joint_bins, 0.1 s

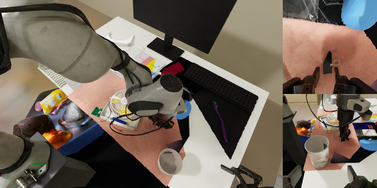R joints 52 -65 -94 -151 -19 123 -97, 350 -327 175, 7 82 -57, 100 -9 0, 88. L joints -24 32 -15 -118 12 147 -50, 451 -64 21, -2 -1 -100, 4 -100 1, 33. Camera 208 -137 715, 42 30 -86, 58 -81 0

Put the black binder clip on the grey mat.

128 128 128 128 128 128 128 255 128 128 128 128 129 128 127 0
